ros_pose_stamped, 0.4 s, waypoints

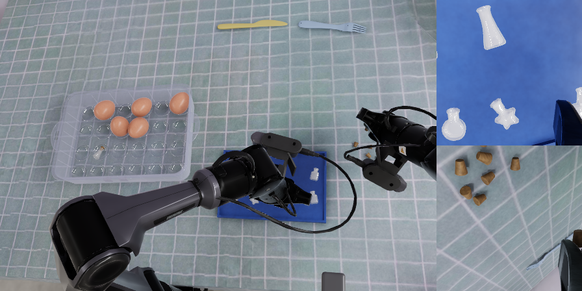R 329 -105 98, 61 35 -71, 25 77 59, 7. L 209 76 50, 13 -6 -99, -32 -95 1, 19. Camera -30 7 863, 38 21 -90, 6 -98 -21
right_pose: {position: {x: 0.3291, y: -0.1050, z: 0.0985}, orientation: {x: 0.218, y: 0.899, z: 0.263, w: 0.273}}
right_gripper: {position: 0.0071}
left_pose: {position: {x: 0.2092, y: 0.0763, z: 0.0503}, orientation: {x: 0.985, y: -0.160, z: 0.070, w: 0.018}}
left_gripper: {position: 0.0189}

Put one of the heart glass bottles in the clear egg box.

right_pose: {position: {x: 0.2949, y: 0.0156, z: 0.1107}, orientation: {x: 0.100, y: 0.850, z: 0.464, w: 0.228}}
right_gripper: {position: 0.0019}
left_pose: {position: {x: 0.2195, y: 0.0993, z: 0.0822}, orientation: {x: 0.949, y: -0.209, z: 0.196, w: 0.131}}
left_gripper: {position: 0.0158}
